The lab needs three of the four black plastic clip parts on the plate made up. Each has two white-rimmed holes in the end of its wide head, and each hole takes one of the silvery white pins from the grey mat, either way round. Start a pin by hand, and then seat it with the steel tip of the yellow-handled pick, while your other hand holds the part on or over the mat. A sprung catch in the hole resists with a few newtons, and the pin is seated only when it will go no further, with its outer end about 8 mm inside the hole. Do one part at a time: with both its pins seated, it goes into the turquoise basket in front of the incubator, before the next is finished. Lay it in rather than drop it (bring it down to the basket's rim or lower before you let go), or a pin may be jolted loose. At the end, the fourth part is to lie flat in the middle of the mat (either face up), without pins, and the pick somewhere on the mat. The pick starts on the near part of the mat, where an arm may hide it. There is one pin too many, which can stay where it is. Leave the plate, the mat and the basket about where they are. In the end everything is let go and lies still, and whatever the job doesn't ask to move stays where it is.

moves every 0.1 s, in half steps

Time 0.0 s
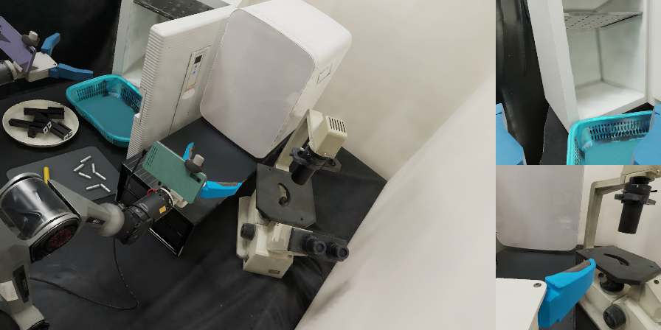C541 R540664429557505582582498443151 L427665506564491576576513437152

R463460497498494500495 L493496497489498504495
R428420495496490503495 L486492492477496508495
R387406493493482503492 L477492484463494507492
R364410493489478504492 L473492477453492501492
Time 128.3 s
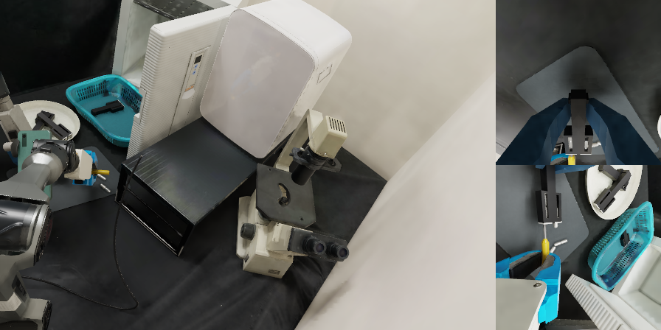C541 R461703428507581558485443581011 L423708424536591480488526596015

R548500507500512498500 L489504494
R536502518500508498500 L485506495499504506500
R521504526 L484506493497504507500
R515504528498502498500 L482508493497504507500
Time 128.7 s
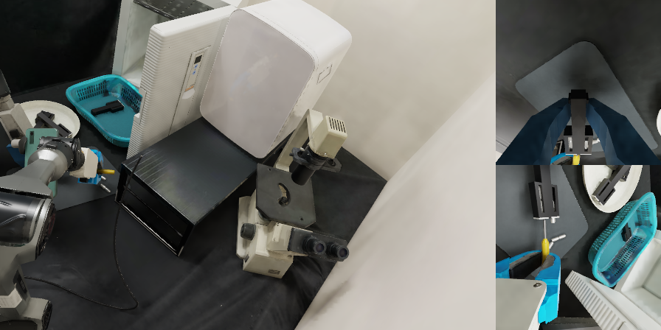C541 R463704431508581558487444582011 L423707424537591481488525596015

R516502519 L480508492497504507500
R510500508 L480510490497504507500
R506502497498500498500 L479510488497504507500
R501502494 L479510488497504507500
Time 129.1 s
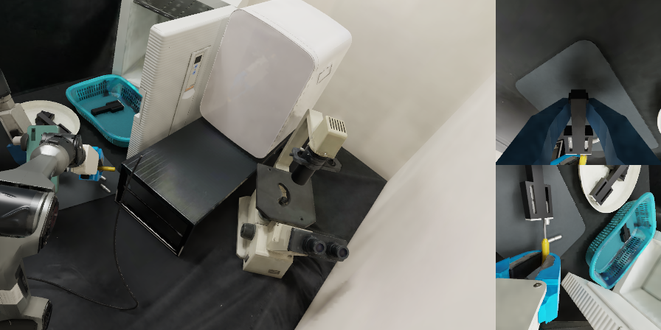C541 R463704433508581558487444582011 L424707424537591481488525596015

R500502492498498498500 L480510490498504509500
R500502492 L480510490498504509500
R497504493 L480510490497502507500
R497504493 L480510492497504507500
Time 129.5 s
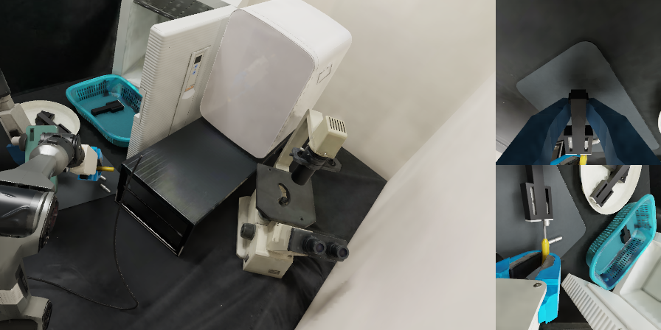C541 R462704433508582557486444582011 L423707424537591480489526596015

R495502495498498498500 L480510494497504507500
R497502494 L480510494499502506500
R497502496 L482508493499502506500
L482508493499502506500
L483508495499502506500
L485508495499502506500
L485508495
L485508495
L485508497
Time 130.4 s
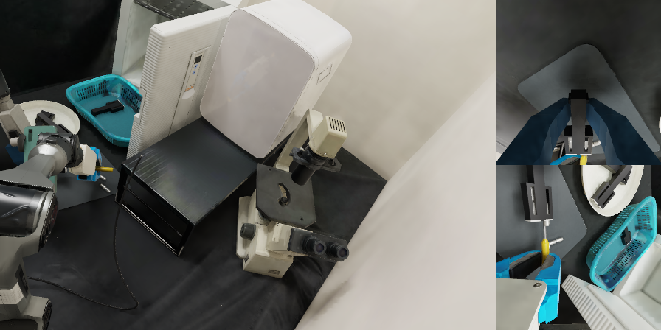C541 R461704433508582557485445582011 L423708424536591480489526596015

L485508497
L485506497
L487506498
L487506498
L487506498
L487506498
L487506498
L487506498
L489506498
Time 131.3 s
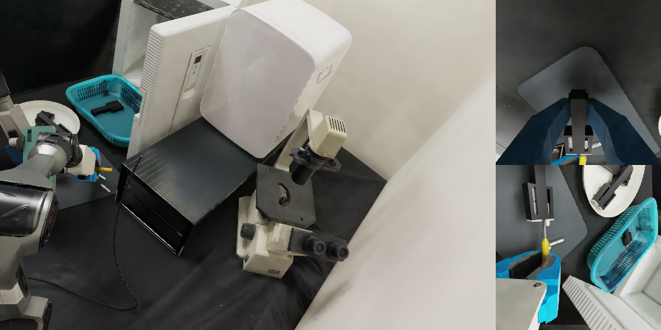C541 R461705432508582556485445582011 L422708424535591480489526596015

L491504498
R504498501 L491504498
R504498499 L493504497
R504498501 L493504497
R504498501 L493504497
R504498501 L493504497
R504498501 L493504497
R504498501 L493502497
R504498501 L495502497
R504498501 L495502497
R504498501 L495502497
R504498499 L495502497
L495502497
L495502497
L495502497
L497502496
L497502496
L497502496
L497502496
L497502496
L497502496
L497502496
R516500501502504500500 L498502498
R529500501502506500500 L497502496
R531500502502508500500 L498502498
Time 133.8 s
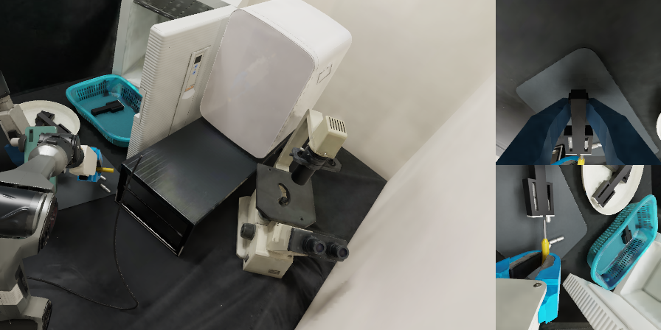C541 R463704432508582557486444582011 L422708424535592480488525596015

R525496503 L497502496
R517494503
R505496503
R496500501500498500500
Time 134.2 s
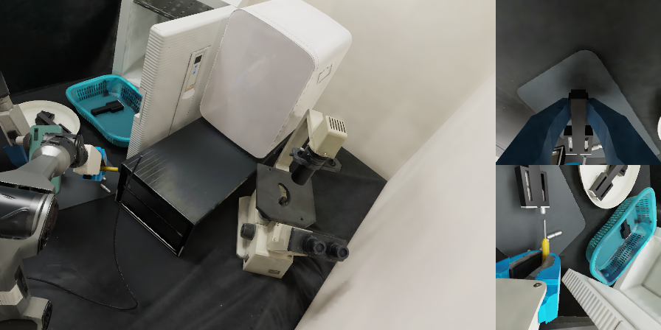C541 R465703433509581558488443582011 L421708423534592480489526596015

R494502499
R491506498
R489508496498496500500
R483510497
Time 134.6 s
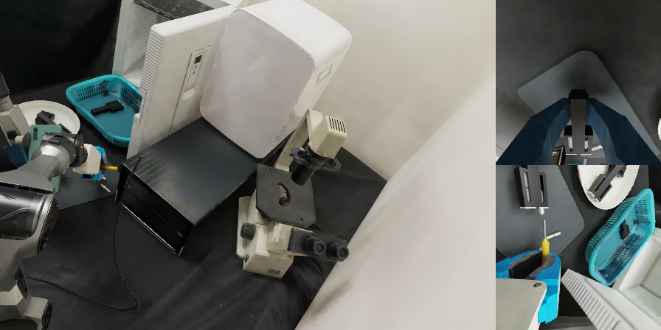C541 R464703433509581558487443581011 L421709423534592480489526596015

R481510495498494500500
R485510497
R491510496
R493508495
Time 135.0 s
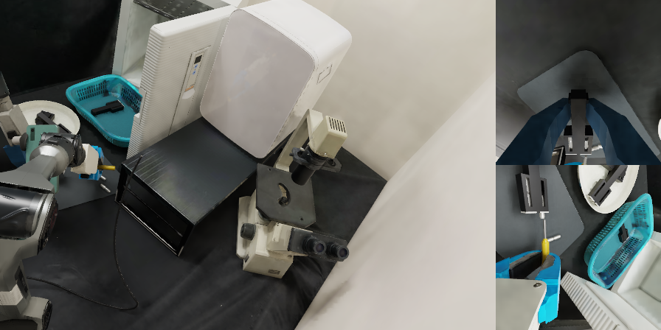C541 R463703433508581558486443581011 L421709423534592480489526596015

R495508497
R495508497
R495508497
R495508497
R495508497
R495508497
R495508497
R495508497
R497508496
R499508496
R499508496
R500506498
R500506498
R500506498
R500506498
R500506498
R500506498
R500506498
R500506498
R500504498
R500504498
R500504498
R509504496498504498500
R520502496498506498500
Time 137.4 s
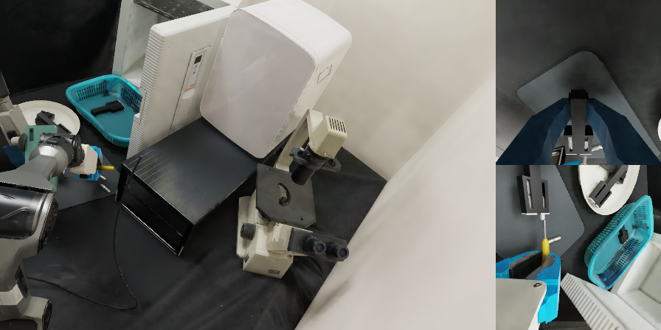C541 R462703433508581558486443581011 L421709423534592480489526596015

R522504496498506500500
R522504496
R518504497
R513502495
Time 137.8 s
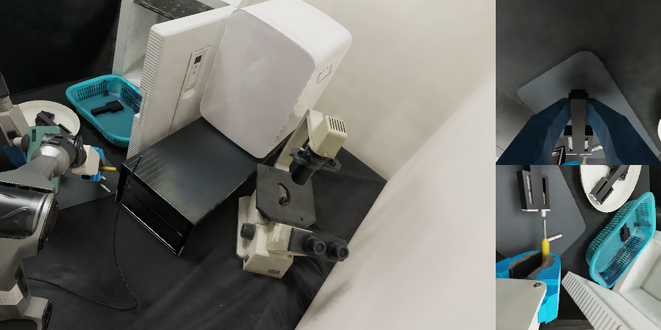C541 R463704433508581558486444581011 L421709423534592480489526596015

R509502496
R510500498
R510500498
R510500498
R510500498
R510500498
R510500498
R508500499
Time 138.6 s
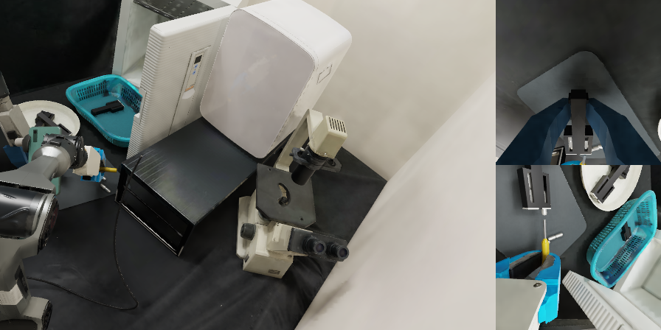C541 R464704433508581557487444582011 L421709423534592480489526596015

R498500498
R489500498498498500500
R487500498
R487502498
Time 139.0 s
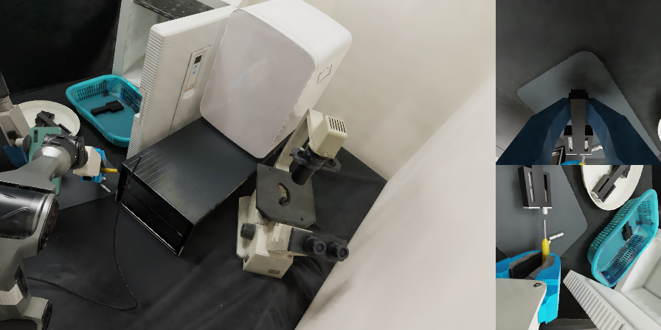C541 R464704432509582557487444582011 L421709423534592480489526596015

R482500501500496500500
R478500502
R478500500500496500500
R484500501
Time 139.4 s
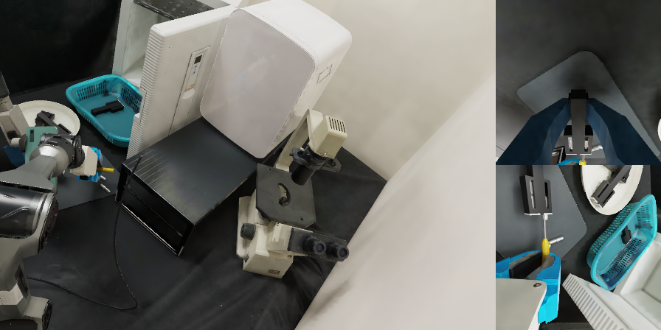C541 R462704432508582557486444582011 L421709423534592480489526596015

R490500502
R492500501
R492500501
R490500502
R492500501
R492500501
R490500502
R490500502
R492500501
R490500502
R492500501
R492500501
R486502503
R484502501498496498500
R480502502
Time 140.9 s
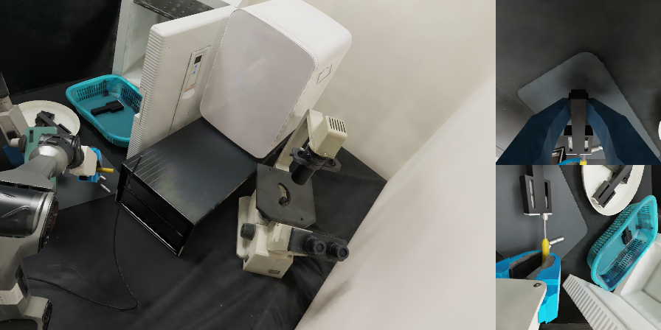C541 R462705432508582557486445582011 L421709423534592479489526596015

R478502502500494500500
R476500503500494500500
R474500503500494500500 L503498504
R468500504500492500500 L503498504
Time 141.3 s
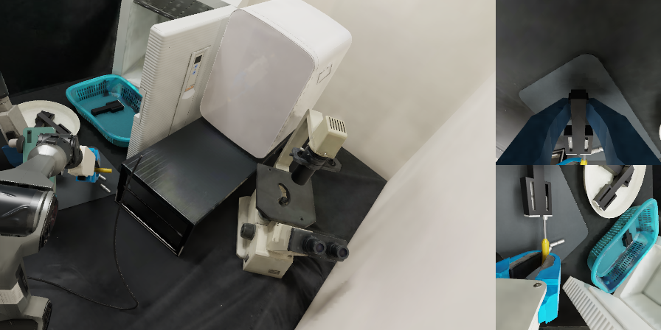C541 R460705432507582556484445582011 L421709423533592479489526596015

R464500505500492500500
R464500503500492500500
R464498505500492500500
R470498504500492500500 L505498503
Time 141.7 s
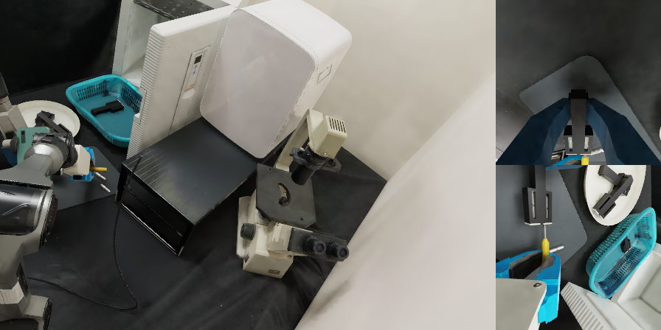C541 R457706432506583556482446582011 L420709423533592479489526596015

R478498504 L505498503
R484498503 L504498501
R484496503 L505498503
R502496502500502502500 L505498503
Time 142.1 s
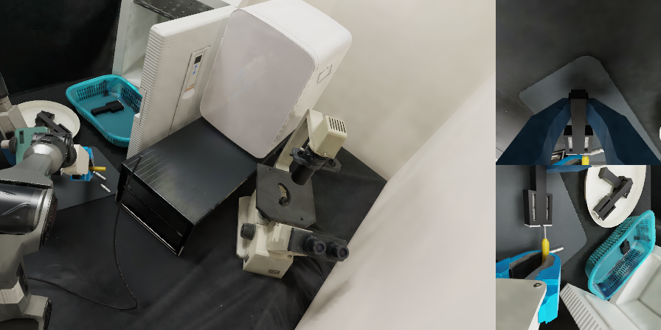C541 R457706432505583556480446582011 L420709423533592479489526596015

R516494501502506502500 L505498503
R518494501502506502500 L505498503
R523492502502508500500 L504498501
R526494499502508500500
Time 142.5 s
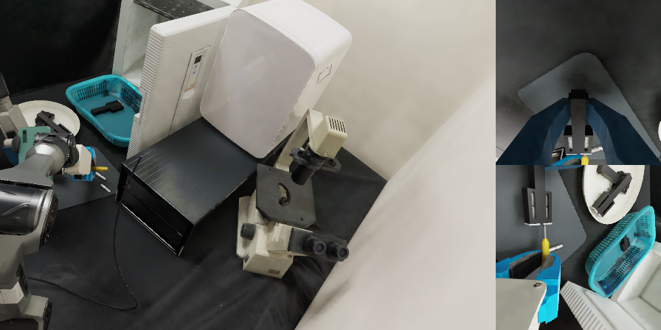C541 R458705433506582557483445582011 L421709423534592479489526596015

R526494499500508500500
R526492499500506500500
R522492500
R520490500502504500500
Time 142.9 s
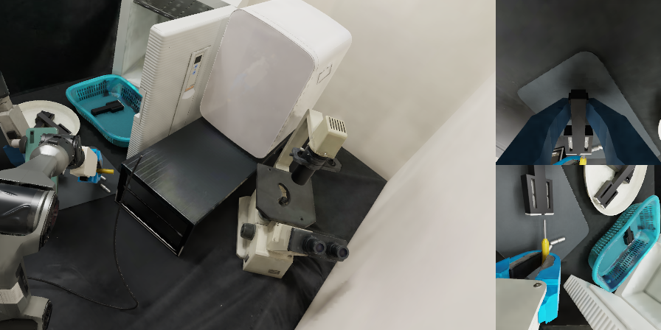C541 R463706432508583556486445583011 L421709423534592479489526596015

R519488503502504500500
R515488501
R509488502
R503488504
